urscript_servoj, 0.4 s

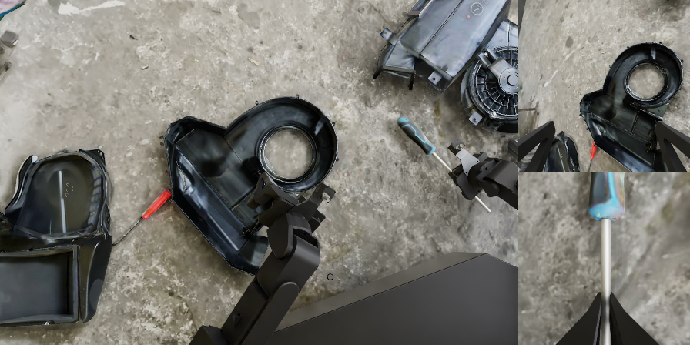R joints -9 29 20 -59 -30 22 44, 364 -312 41, 25 22 -94, 39 -91 -11, 7. L joints 27 -31 -50 109 8 -2 -66, 450 118 334, 72 -14 -68, -62 -56 -54, 99. Camera 373 196 1465, 11 -4 -99, -34 -94 0
servoj([-0.1510, 0.5067, 0.3560, -1.0263, -0.5175, 0.3925, 0.7647]) # right
rq_move(237) # right
servoj([0.4779, -0.5479, -0.8647, 1.9017, 0.1443, -0.0334, -1.1579]) # left
rq_move(4) # left

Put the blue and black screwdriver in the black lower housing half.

servoj([-0.1501, 0.5473, 0.3162, -1.1462, -0.5604, 0.3750, 0.8553]) # right
rq_move(255) # right
rq_move(0) # left
